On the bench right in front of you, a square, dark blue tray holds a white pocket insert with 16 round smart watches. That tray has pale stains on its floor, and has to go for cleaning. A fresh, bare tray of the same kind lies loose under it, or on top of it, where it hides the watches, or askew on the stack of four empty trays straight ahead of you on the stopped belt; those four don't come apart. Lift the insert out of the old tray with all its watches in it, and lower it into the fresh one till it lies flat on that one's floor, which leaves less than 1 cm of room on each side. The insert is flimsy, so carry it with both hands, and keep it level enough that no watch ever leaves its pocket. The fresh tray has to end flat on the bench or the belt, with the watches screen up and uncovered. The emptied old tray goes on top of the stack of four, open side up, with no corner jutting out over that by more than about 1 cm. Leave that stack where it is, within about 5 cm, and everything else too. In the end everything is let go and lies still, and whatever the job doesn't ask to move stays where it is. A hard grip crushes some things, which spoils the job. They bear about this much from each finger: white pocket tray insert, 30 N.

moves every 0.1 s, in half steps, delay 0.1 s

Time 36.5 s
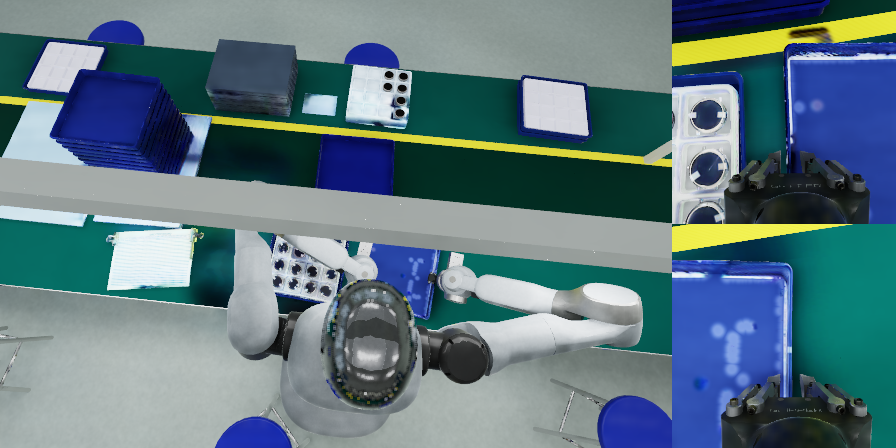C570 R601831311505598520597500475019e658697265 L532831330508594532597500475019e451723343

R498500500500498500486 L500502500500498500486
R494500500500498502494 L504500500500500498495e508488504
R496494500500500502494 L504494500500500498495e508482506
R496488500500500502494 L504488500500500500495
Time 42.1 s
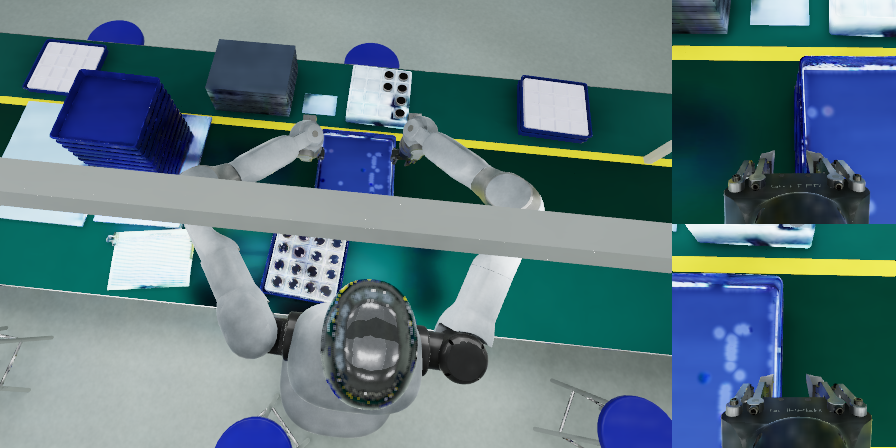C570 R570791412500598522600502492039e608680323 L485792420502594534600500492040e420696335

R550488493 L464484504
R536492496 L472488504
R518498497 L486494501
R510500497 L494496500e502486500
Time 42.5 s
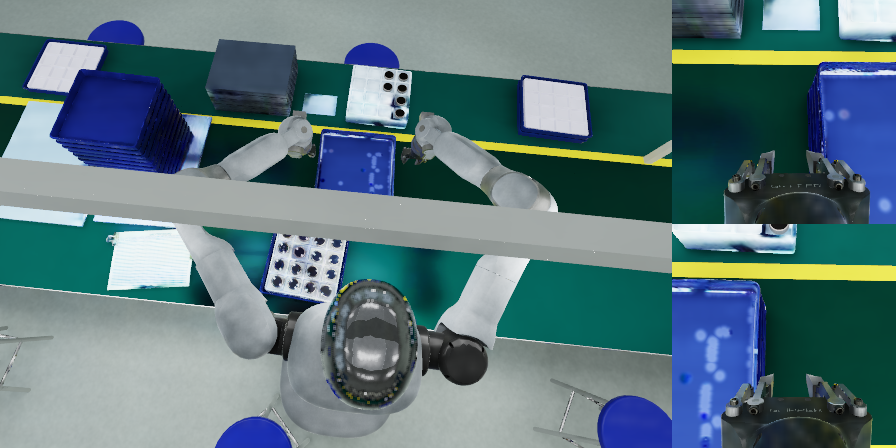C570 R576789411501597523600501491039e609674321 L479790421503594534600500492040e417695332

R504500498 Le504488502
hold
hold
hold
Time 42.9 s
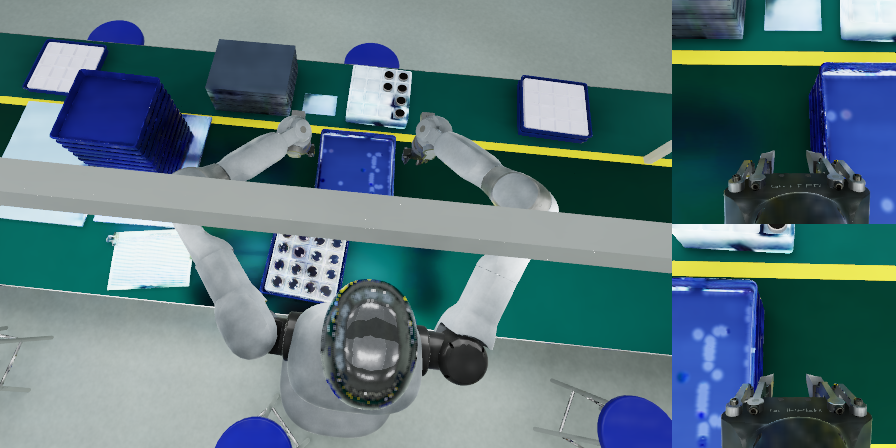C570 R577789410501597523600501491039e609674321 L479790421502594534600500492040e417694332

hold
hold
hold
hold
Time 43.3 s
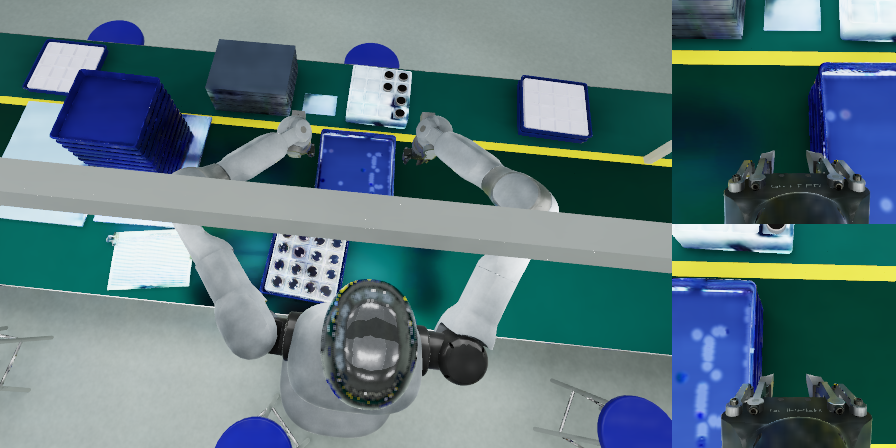C570 R577789411501597523600501491039e610674321 L479790421503594534600500492040e417694332

hold
hold
hold
hold
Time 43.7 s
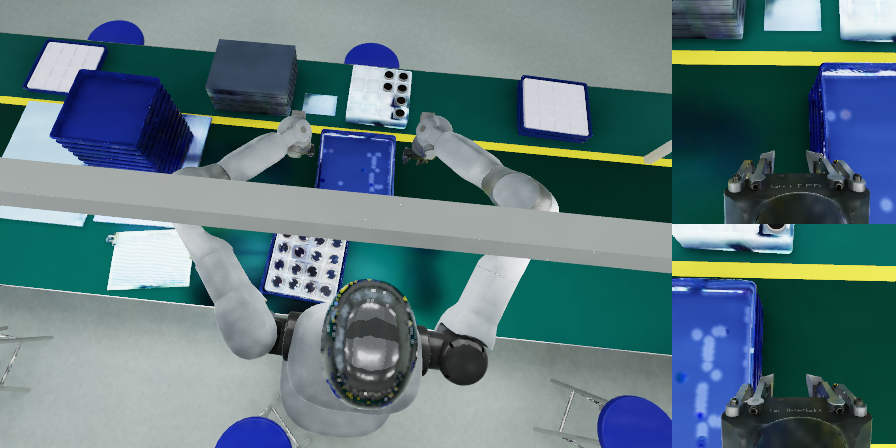C570 R577789411501597523600501491039e610674321 L479790421503594534600500492040e417694332

hold
hold
hold
hold
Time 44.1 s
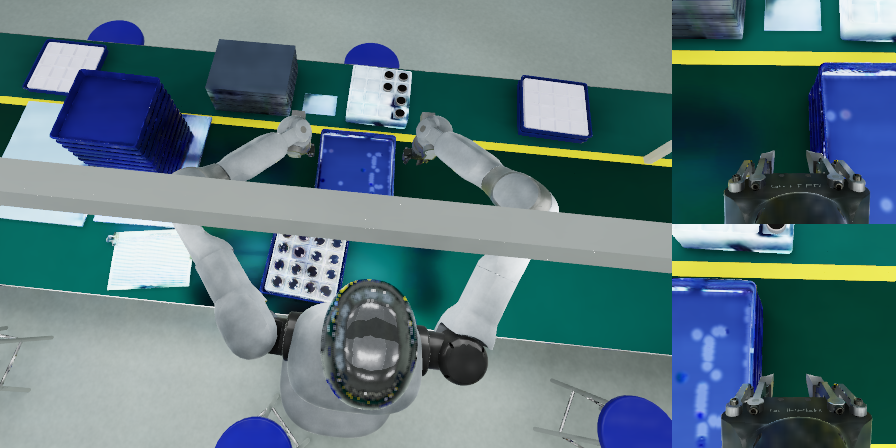C570 R577789411501597523600501491039e610674321 L479790421502594534600500492040e417694332

done
